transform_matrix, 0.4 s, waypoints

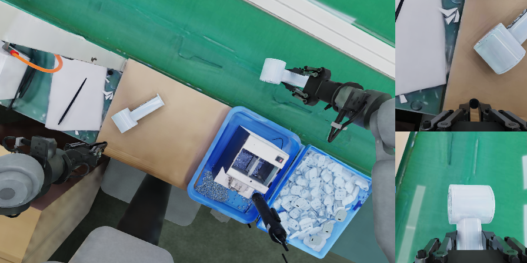R 577 -183 85, 9 47 -88, 97 15 18, 33. L 172 204 56, 13 -17 -98, 22 -96 20, 13. Camera 436 30 760, -15 -9 -98, 43 -90 1
right matrix: -0.214 0.973 0.090 0.577 0.868 0.148 0.474 -0.183 0.448 0.180 -0.876 0.085; gripper: 0.033
left matrix: 0.967 0.219 0.130 0.172 0.239 -0.956 -0.171 0.204 0.087 0.197 -0.977 0.056; gripper: 0.013

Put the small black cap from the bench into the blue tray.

right matrix: -0.444 0.895 -0.036 0.511 0.776 0.405 0.484 -0.084 0.448 0.187 -0.874 0.102; gripper: 0.000
left matrix: 0.997 0.038 0.060 0.193 0.061 -0.892 -0.448 0.058 0.036 0.450 -0.892 0.069; gripper: 0.009
